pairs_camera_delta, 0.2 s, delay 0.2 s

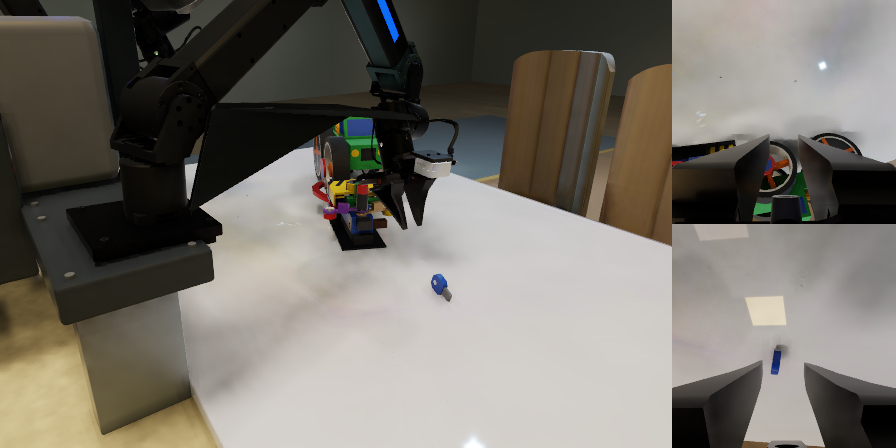R 122 -6 803, 20 98 -5, 84 -14 52, 29. L -305 -243 1029, 34 74 58, -22 -53 82, 23. Camera 383, 0 -93 -37

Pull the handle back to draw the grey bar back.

R: position x=-26 y=-40 z=+29 rotation rx=+8.7 ry=-8.7 rz=+3.4 grip=+1 | L: rotation rx=-0.1 ry=+0.1 rz=+0.0 grip=-1
